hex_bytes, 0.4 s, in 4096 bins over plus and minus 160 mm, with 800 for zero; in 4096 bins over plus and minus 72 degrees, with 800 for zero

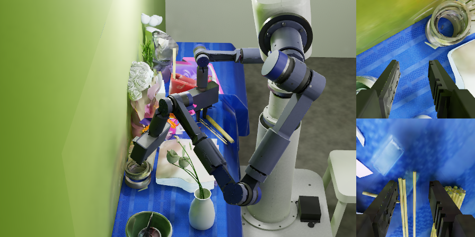R 99 1538 1965, 0 100 -1, 83 0 56, 25. L -121 1348 1487, -29 94 17, 53 1 85, 24. Camera 1552, 0 62 79, 100 0 0

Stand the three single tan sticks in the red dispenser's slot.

800800800800800800AEE969A02B7E84F7FB72BB3A
